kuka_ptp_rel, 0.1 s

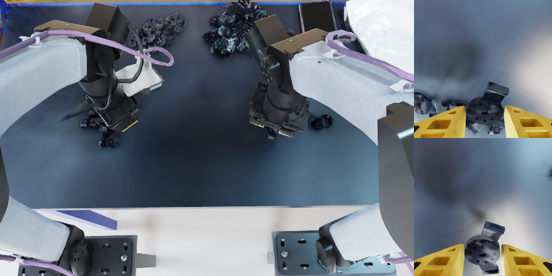R joints 21 92 52 -50 0 44, 238 -138 43, 0 0 -100, -39 -92 0, 27. L joints -15 96 57 -50 -1 38, 271 159 45, 2 1 -100, -80 -60 -2, 27. Camera -12 -23 701, 33 2 -95, -2 -100 -3

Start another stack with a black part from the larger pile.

R: PTP_REL {A1 0.53, A2 0.85, A3 0.02, A4 0.75, A5 0.08, A6 -1.02}
R: GRIP(21.4)
L: PTP_REL {A1 -1.00, A2 0.72, A3 -0.03, A4 0.69, A5 0.06, A6 -2.84}
L: GRIP(20.7)
